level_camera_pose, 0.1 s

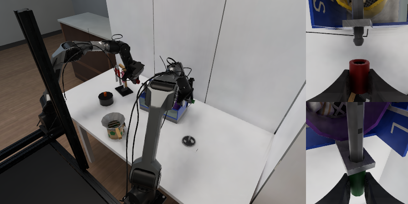R 193 622 792, 42 89 15, 49 -36 79, 20. L -100 623 973, 25 97 8, -53 20 -82, 24. Camera 764, 0 63 78, 100 0 0
R548656448542589515549464579020 L475656493525597508447520418024

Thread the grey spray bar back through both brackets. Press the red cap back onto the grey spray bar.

R548656448542589515549464579000 L476656493524597509447521418000
